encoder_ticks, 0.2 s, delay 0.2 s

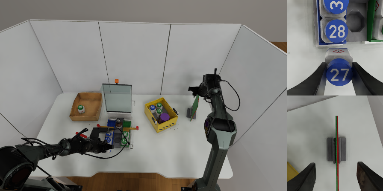R joints -9 121 -115 -3 67 9, 510 -397 214, 34 -9 -94, -28 -96 -1, 54. L joints -30 86 -27 -2 13 -27, 228 161 91, 32 -22 -92, -9 -97 20, 33. Camera -103 -45 923, 65 -1 -76, 1 -100 2
1941,3425,736,2017,2806,2147,54,1702,3030,1744,2027,2195,1736,33

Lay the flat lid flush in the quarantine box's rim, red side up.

1938,3444,786,2013,2725,2150,53,1757,3081,1644,1963,2255,1840,0
